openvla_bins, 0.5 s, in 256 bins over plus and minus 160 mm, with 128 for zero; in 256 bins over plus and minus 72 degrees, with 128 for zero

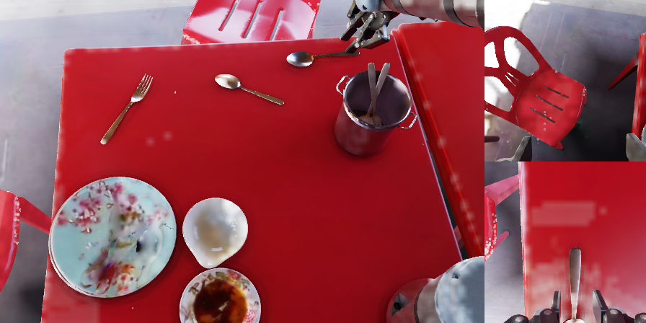R 240 -266 1084, -45 50 74, 23 87 -44, 34. L -564 26 464, -19 1 98, 94 -30 19, 88. Camera 875, 4 -46 -89

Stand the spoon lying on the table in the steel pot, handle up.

127 135 141 128 128 128 67 128 128 128 128 128 128 255
